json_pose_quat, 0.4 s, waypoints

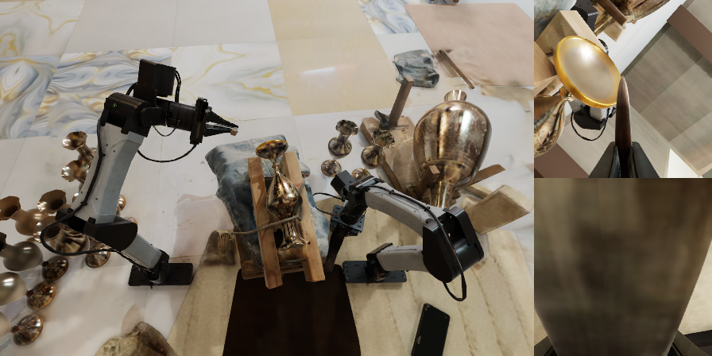R 130 -246 59, -16 12 -98, -38 -92 -6, 44. L 242 87 458, -1 -95 -33, 66 -25 71, 8. Camera -183 14 942, 51 -1 -86, -1 -100 1
{"right": {"position": [0.130, -0.246, 0.059], "rotation": [0.046, -0.976, 0.191, 0.091], "gripper": 0.044}, "left": {"position": [0.242, 0.087, 0.458], "rotation": [0.542, 0.762, 0.286, -0.209], "gripper": 0.008}}

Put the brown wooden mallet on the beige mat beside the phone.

{"right": {"position": [0.155, -0.288, 0.165], "rotation": [0.112, -0.977, 0.181, -0.011], "gripper": 0.020}, "left": {"position": [0.182, 0.023, 0.460], "rotation": [0.524, 0.784, 0.205, -0.263], "gripper": 0.000}}
